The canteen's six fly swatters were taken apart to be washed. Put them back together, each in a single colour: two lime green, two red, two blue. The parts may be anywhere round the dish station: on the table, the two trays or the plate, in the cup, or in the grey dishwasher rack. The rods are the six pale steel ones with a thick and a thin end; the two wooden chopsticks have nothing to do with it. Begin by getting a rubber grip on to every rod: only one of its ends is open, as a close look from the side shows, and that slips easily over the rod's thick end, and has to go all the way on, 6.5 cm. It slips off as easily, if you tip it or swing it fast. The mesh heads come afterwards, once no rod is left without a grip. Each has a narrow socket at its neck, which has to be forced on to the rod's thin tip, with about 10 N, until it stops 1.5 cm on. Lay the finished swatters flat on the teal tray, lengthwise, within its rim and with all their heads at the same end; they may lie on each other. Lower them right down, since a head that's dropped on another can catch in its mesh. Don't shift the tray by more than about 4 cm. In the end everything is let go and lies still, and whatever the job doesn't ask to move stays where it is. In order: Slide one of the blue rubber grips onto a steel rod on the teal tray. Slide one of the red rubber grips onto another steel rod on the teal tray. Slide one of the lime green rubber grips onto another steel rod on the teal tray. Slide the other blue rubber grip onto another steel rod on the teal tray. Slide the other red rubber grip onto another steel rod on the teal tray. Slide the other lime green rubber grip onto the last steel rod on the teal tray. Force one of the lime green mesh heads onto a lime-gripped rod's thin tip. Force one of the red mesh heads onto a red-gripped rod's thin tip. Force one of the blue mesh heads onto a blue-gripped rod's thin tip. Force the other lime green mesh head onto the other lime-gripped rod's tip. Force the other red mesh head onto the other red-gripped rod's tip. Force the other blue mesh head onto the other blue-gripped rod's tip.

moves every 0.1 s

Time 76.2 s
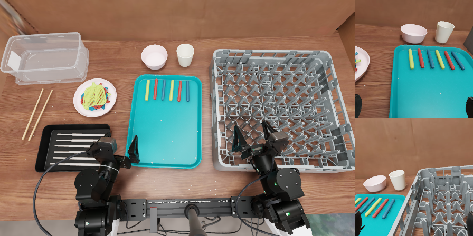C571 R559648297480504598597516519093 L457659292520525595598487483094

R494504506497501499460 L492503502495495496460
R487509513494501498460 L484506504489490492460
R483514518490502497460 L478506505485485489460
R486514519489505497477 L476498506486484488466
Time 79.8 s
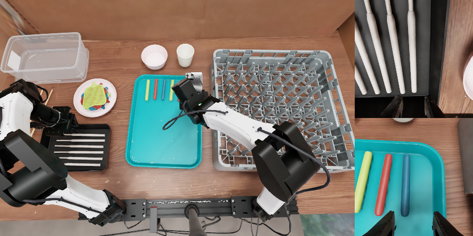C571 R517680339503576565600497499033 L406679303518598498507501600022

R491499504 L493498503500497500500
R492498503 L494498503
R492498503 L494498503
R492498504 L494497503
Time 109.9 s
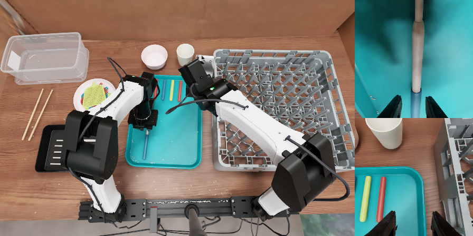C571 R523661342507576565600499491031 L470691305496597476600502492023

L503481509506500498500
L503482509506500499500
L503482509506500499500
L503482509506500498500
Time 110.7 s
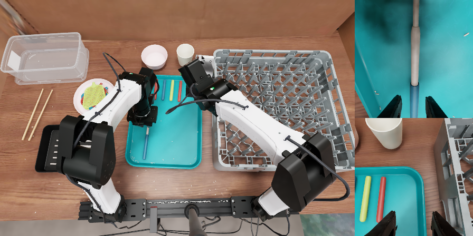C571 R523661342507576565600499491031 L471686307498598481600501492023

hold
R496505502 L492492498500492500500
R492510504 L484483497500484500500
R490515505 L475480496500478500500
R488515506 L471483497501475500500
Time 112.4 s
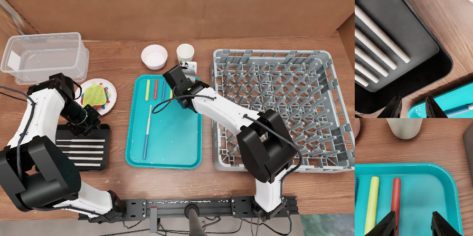C571 R512680350507577564600498491031 L425678300513598487562502578023

R484514505 L466507492500476499500
R485513505 L465507494500476499500
R487513506 L466510496500476499500
R488514507 L466513498500476499500
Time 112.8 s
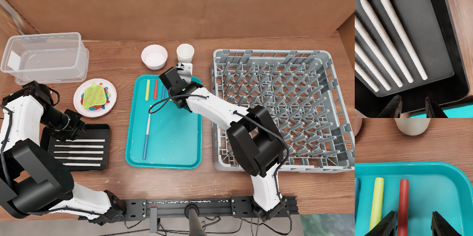C571 R508685352507577564600498491031 L412678297514599493539501592023

R489514508 L474524499499477498500
R491513507 L482529499498479497500
R493510506 L491530499498482497500
R494507505 L498530496497485496500
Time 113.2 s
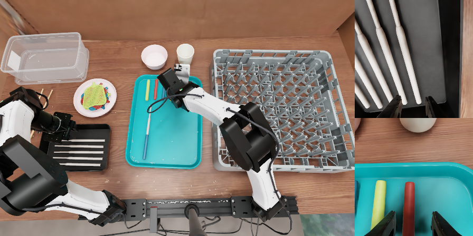C571 R507689354507577564600498491031 L404682299514599499520498598023

R496505504 L503530493496487495500
R497504504 L506529492495489495500
R497504504 L506527493496491495500
R498504504 L506525493496492496500
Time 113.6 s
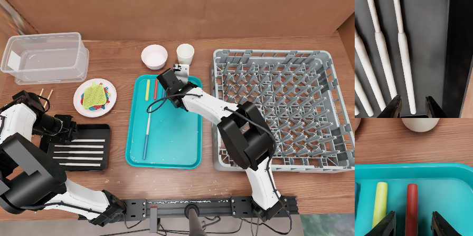C571 R506691355507576564600498491031 L404686299514599501510498599023

R498503504 L506525493496493496500
R498503504 L506525492496493496500
R497503503 L506524492496493495500
R498503502 L507521491495495495500
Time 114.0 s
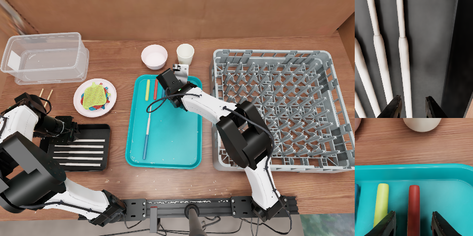C571 R506692356507576564600499491031 L404689299514599501504498600023

R498502502 L507518492496497496500
R498501502 L507517493496498496500
R498501502 L507517493496499496500
L506516493496499496500
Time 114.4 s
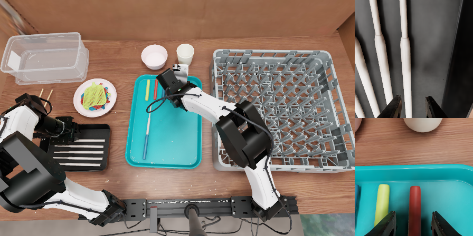C571 R505692356507576565600499491031 L404690299515599501503499600023

L506516493496499496500
L506513494497499497500
L503507496
L501503499
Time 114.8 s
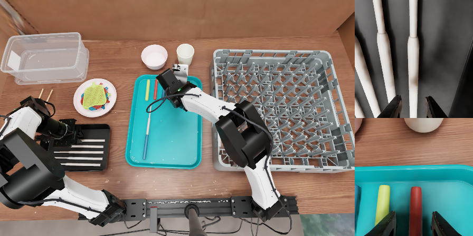C571 R505692356507576565600499491031 L405693297517598498502501600023

hold
hold
hold
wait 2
R501505498500501500500 L502506498
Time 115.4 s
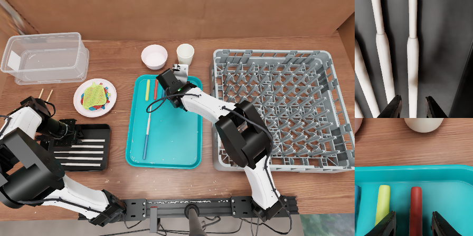C571 R505692356506576565600499491031 L405694297517598498502501600023

R502511496500502500500 L504512497
R503516495 L504514497
R506520494499503498500 L503514498
R507522492498502498500 L501511500
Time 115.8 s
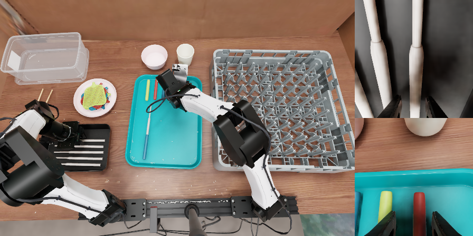C571 R504693358506574567599501489031 L406698296517598499501501600023

R507522491497501498500 L501509500
R506518490497501498500 L501506500
R506515490497501498500 L501505500
R506513490497501498500 L501505500
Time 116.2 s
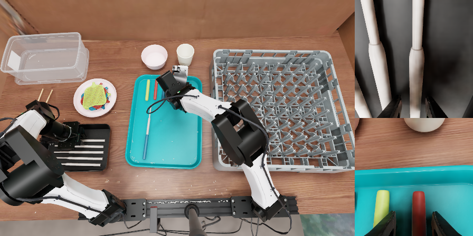C571 R505695358507574567599501489031 L406699296518598499501501600023

R506513490497501498500 L501506500
R506513490497501498500 L501506500
R506513490497501498500 L501505500
R504510492497500498488 L501506500499501499490
R502505495498500499488 L501506500499501499490
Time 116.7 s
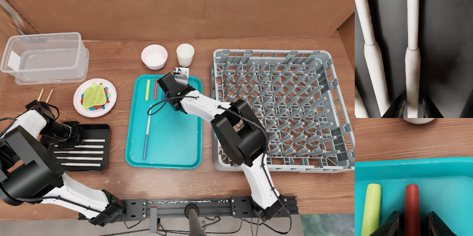C571 R506697357509575566599499488022 L406699297518598500501500600016

R500504496498500500475 L501506498499501500482
R501504496498499500481 L502506497498501500486
R500504496498499500488 L502506496498501499493
R500504496498499499488 L502506496498501499493
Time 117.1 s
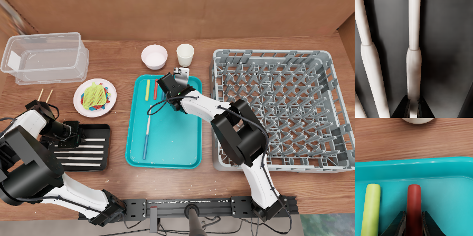C571 R506697357509574566599500487013 L406699297518598500501499600008

R497491502498499500488 L498493502498501500493
R494478508 L495481506
R494461505501498499490 L495467508
R494447503506497500490 L495454510
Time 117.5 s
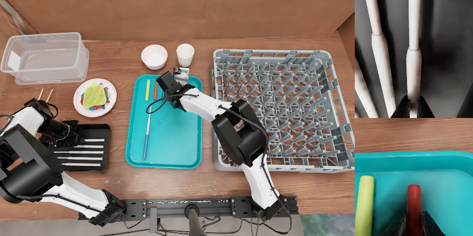C571 R508697354512578561599494488013 L407696296522597495501505600008

R495444499512494498490 L506454517505503503493
R497440495516491496490 L516455524508505504493
R499443493517490493490 L523457528510506504493
R503450492517490491490 L530459531511506503493
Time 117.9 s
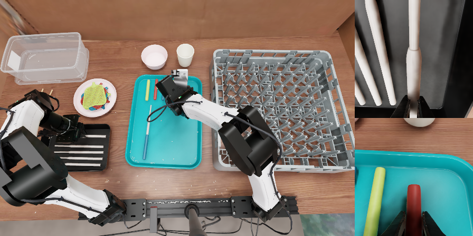C571 R507689349510572568599490496013 L412688300521598495506503600008

R505454492517491490490 L532460531511506502493
R506455490517491489490 L534461531511506502493
R506453490517491489490 L535460531511506501493
R505452490517491489490 L536460531511506501493
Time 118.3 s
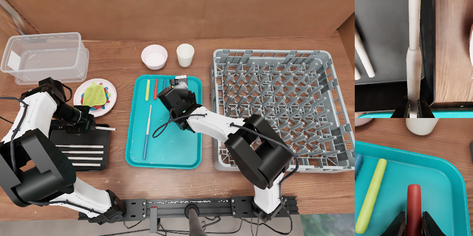C571 R509685343509563577598480505013 L423683307521598499513499599008

R506453490517491489490 L536460531511505501493
R506454490517491488490 L537460530511505500493
R506456489517491488490 L538459528511505500493
R506457488516491488490 L538458528511506499493
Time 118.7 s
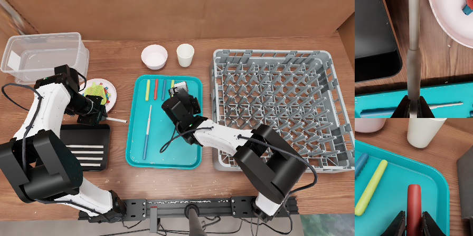C571 R511679338506552585594469513013 L434677314522598502520494598008

R506457487516492488490 L539458528511506499493
R506458487516492488490 L539458528511506499493
R506458487516492488490 L540460526510506499493
R506460487515492487490 L540462525510506498493
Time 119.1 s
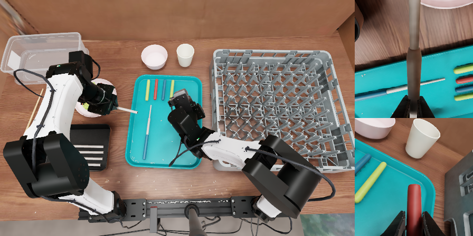C571 R513673332502540592588456518013 L446670322523597507527486595008

R505461487515492487490 L540464525509506498493
R504461487515492488490 L541467524508506498493
R504463488515492488490 L541469523507506498493
R503464489515492488490 L542470522507506498493
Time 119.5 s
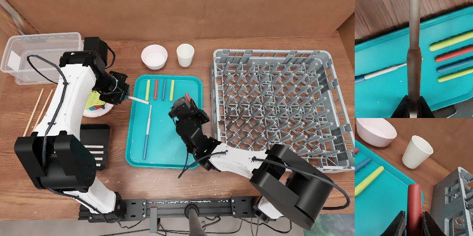C571 R514668326496529596581445520013 L458663330524596512534480592008

R502465489515492487490 L541469522507506498493
R500466491514491487490 L542469520507507497493
R498467494514492488490 L541471517507507497493
R496469496513492490490 L537473514506506497493
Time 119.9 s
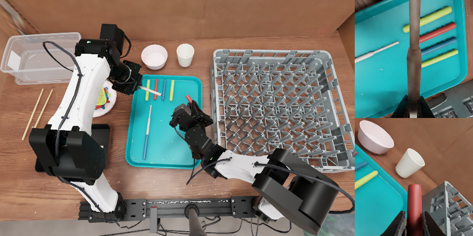C571 R515663323491518598572433519013 L470658336527595515540475588008

R494472496511492491490 L532475511505506498493
R492475499510493492490 L528477506505505498493
R491474501510493494490 L525480502506505498493
R491475502509494496490 L522481499505504498493
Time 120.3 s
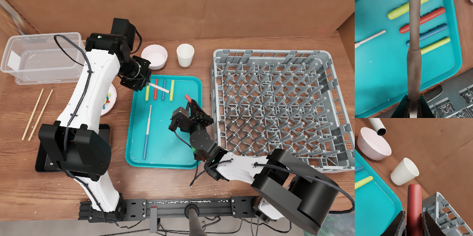C571 R514660322486512598565426518013 L477656338528595515543474586008

R492481502507494496490 L520481499505504498493
R493482503507495497490 L518480500506504498493
R494483504507496497490 L518480500506504498493
R495485504506496497490 L517479501506503498493
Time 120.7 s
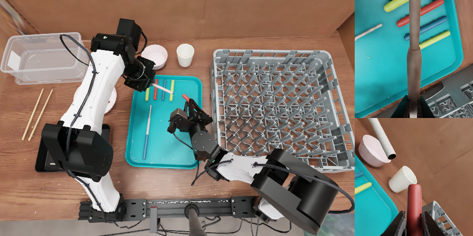C571 R512658322482508598561422518013 L480656337529595514545473585008

R495487504505496497490 L517479501506503498493
R496487504505497498490 L515478502506503498493
R497487504505498499490 L513478502507503498493
R499488504504499500490 L510479502506502498493
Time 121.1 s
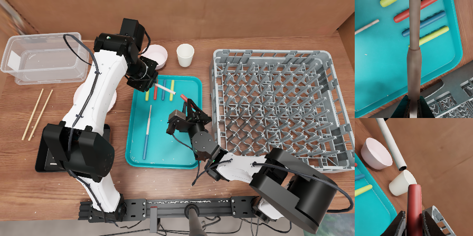C571 R511657322479507598558420518013 L482656337529595515546473584008

R500489504503500501490 L509480502506502498493
R500488505503500501490 L509481501505502498493
R500488505503500502490 L509481501505502498493
R500488504503500502490 L508482501505502498493
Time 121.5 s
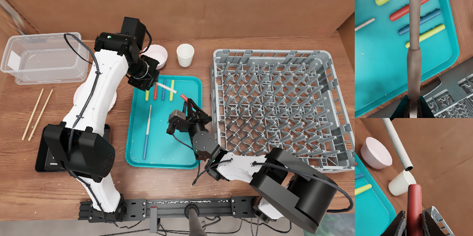C571 R511657322479507598557420518013 L483654338530594516547471583008

R499489503503500502490 L505485500504501499493
R499491503 L502488499503500499493
R499492502 L500490499
R498493502 L500492499
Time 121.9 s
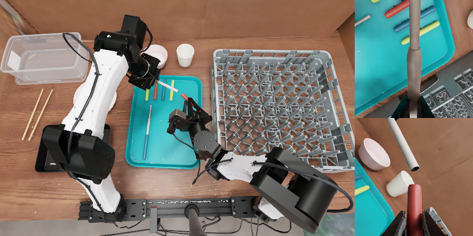C571 R511656323479505598557420517013 L484652338531593518547468582008

R498493502 L500496499
R498494501
R499496500
R500497500
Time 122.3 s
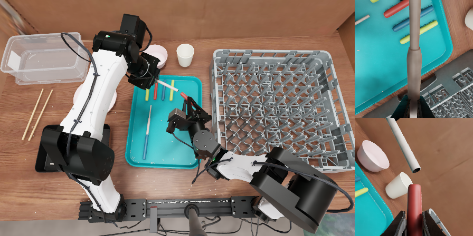C571 R511655323479504598558420516013 L484651338531593519547468582008

R500497500
R500497500
R500498500
R500498500
hold
R500497500
R500495500501500502490
R500497500
hold
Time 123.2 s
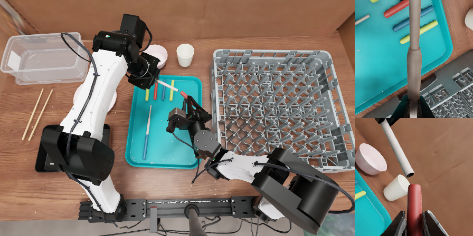C571 R511653323479503598559421515013 L484651338531593519547468582008

L506501498500502500493
L512501495500504500493
L512501495500504500493
L508501496
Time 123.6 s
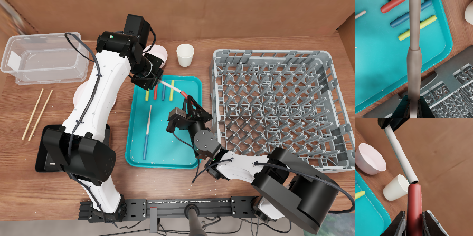C571 R511653323479503598559421515013 L487650337531593519549467581008

L506502496
L507502496
R499495500503500498490 L504502499
R499488500506500496490 L501502501500501499493
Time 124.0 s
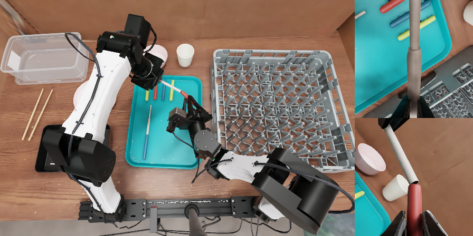C571 R511653323479502598559420514013 L487650337531593520549466581008

R499489500506500496490 L501502501
R498493500504499497490 L501505500
R498496500504499493490 L499509498496499501493
R498495499505499488490 L498511497494498501493
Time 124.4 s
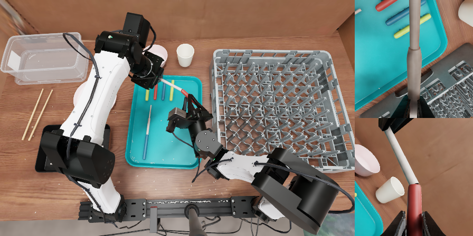C571 R511650323480498598555417510013 L488648338533592522548464580008

R498494499506499485490 L497511495493496501493
R497494499507499483490 L497511495493496501493
R497495499507499482490 L497512495493496501493
R497495499506499481490 L497512495493497501493
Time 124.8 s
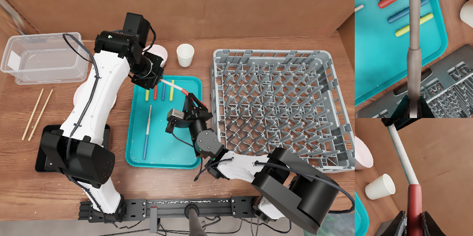C571 R512649324480496598541409505013 L487648337533592521544466583008

R496496498506498481490 L497512494493497502493
R496496498506498481490 L497512494493498502493
R497497498506499481490 L499512496495498501493
R497497498505499482490 L499511496495499502493
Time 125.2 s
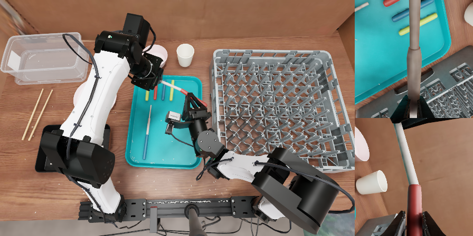C571 R512648323479495598525403500013 L487648336532593519543468584008

R497498498505499482490 L500512495495500502493
R497498499505499482490 L501512495495500502493
R498499499504499482490 L502511496495500501493
R498500499504499482490 L503511495495501501493
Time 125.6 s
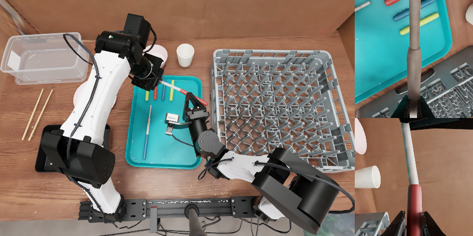C571 R511647323478494597510401496013 L487648335532593519543468585008

R498501499504499483490 L503511496496501501493
R498501499503500482490 L504511496496501501493
R498503499502499486490 L506511494495501500493
R498503498501499490490 L508511494495502500493
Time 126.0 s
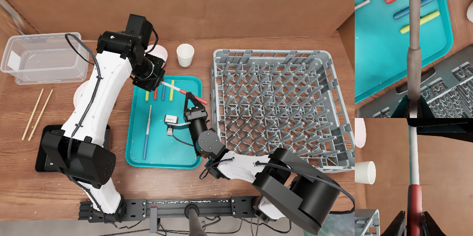C571 R511647323478494597498400493013 L488649335532593518544469584008

R497504498500498493490 L509510493495502499493
R497505498499498495490 L508510493495501499493
R498505498499499496490 L506510495495501499493
R498505499499499496490 L504510495495500499493
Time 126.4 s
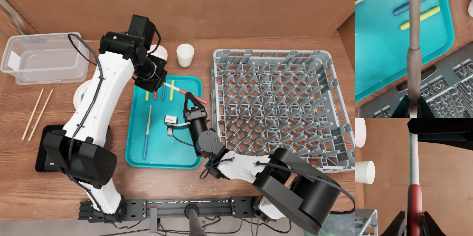C571 R511647323477494597496400493013 L490649334532593517545469584008

R498505499499499496490 L503510496495500499493
R498505499499499496490 L503510496495500499493
R498505499499499496490 L503510496495500499493
R498504499499499497490 L503510496495500499493
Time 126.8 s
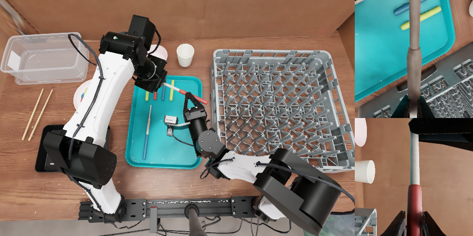C571 R511647323477494597494400493013 L490649334532593517544470584008

R499504499 L503509497496501499493
R499503499 L503507498497501499493
L502505499
L501504500
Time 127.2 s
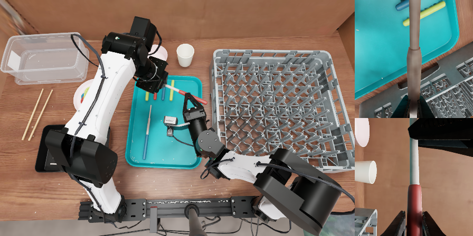C571 R510648323476495597492401493013 L491650333534593514544471585008

L499503500
L498503501
L497502501
L497502501
L497502501
L497502501
L498502501
L498502501
L498502501
R501501499 L507502496499500500493
R499501499500500499490 L517501491498501499493
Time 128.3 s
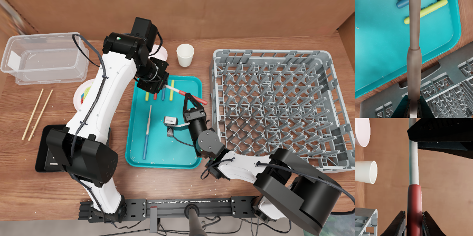C571 R510648323476496597492401494013 L492651332534593513545472585008

L522500488497502499493
R498499499501500498490 L524499487497502498493
R498498499 L517498491498501498493
R497497499 L517498491498501497493
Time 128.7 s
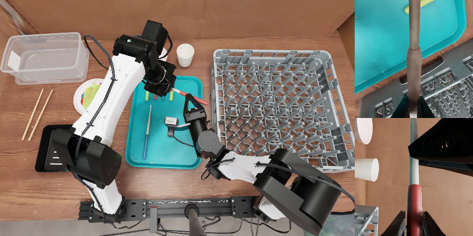C571 R511649323477497597490401494013 L497651330534594511546474585008

R496497498 L517497490498501497493
R496497498502499499490 L515497491498501497493
R496497499 L515497491498502497493
R496497499 L514497491498502497493
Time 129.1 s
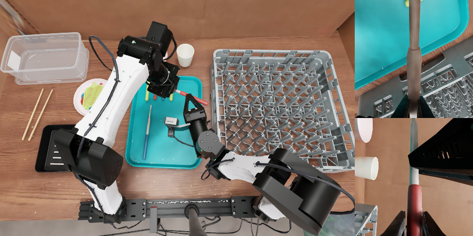C571 R511649323477496597488401493013 L500652329534594510545475585008

R496497498501499500490 L515497491498502497493
R497497499 L511497493499502498493
R498497500501500500490 L508498495
R500497500500501500490 L505498497500501499493
